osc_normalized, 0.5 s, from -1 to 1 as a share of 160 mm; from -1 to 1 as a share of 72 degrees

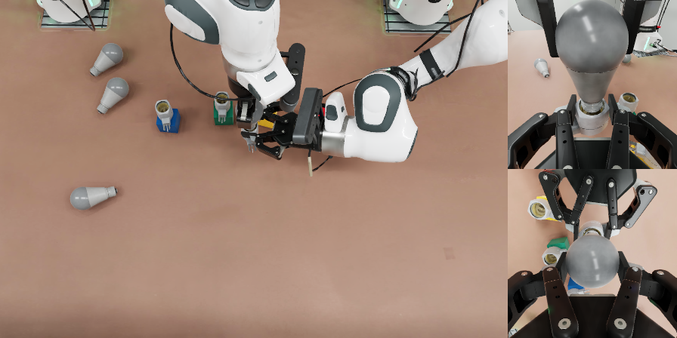R 468 14 256, 0 -1 -100, 99 -14 0, 58. L 467 15 177, -25 -93 -28, -97 26 1, 46. Camera 859 22 1042, -31 0 -95, 0 100 1

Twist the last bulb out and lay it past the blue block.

[0.001, -0.003, -0.001, 0.001, 0.001, 0.000, 0.59, -0.003, 0.002, 0.001, 0.000, 0.000, 0.000, 0.85]
